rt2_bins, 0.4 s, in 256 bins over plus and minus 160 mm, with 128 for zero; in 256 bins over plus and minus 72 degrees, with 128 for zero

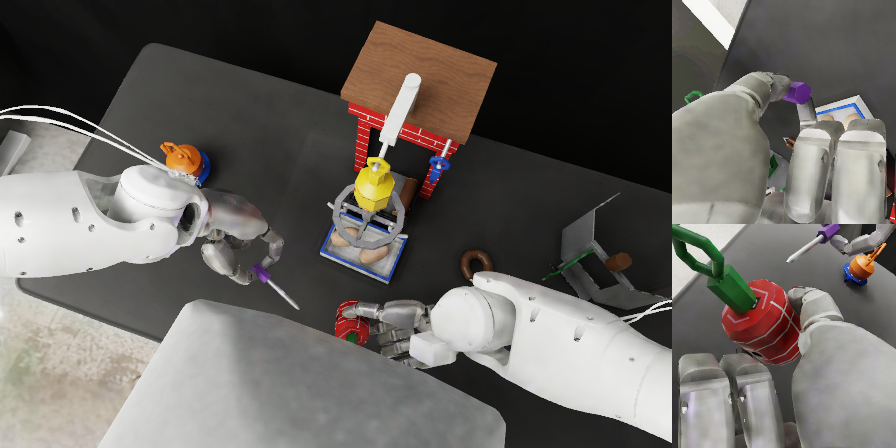R 283 -13 131, -31 94 -17, 31 27 91, 52, tips -52 -67 199, -51 -131 198, -22 -77 96, -3 -81 91, 17 -87 82. L 319 148 157, -45 -27 -85, 89 -26 -38, 13, tips -38 91 190, -38 112 191, -17 82 97, 2 84 90, 22 86 82. Camera 197 -12 875, 30 9 -95, 28 -96 0

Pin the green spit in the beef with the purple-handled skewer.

0 116 163 127 131 148 97 234 128 128 128 128 128 128 128 128 128 128 128 128 128 128 128 128 128 128 128 128 128 255 128 128 128 128 128 128 128 128 128 128 128 128 128 128 128
